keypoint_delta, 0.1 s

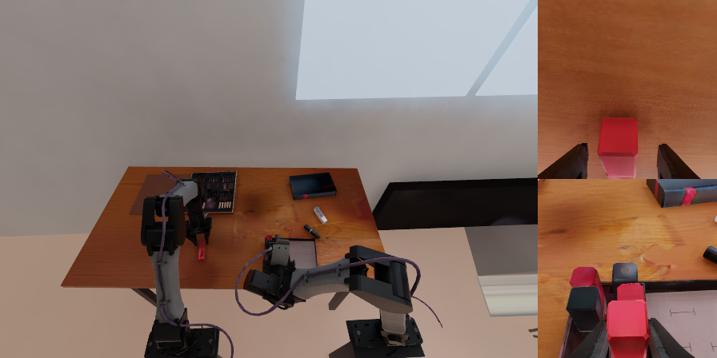R 33 790 366, 4 39 92, 100 2 -5, 19. L -265 858 433, 6 91 -41, 99 0 15, 38. Camera 884, 0 75 67, 100 0 0

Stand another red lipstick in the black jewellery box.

R503519508520505497482503499 L498504500505501501496501499
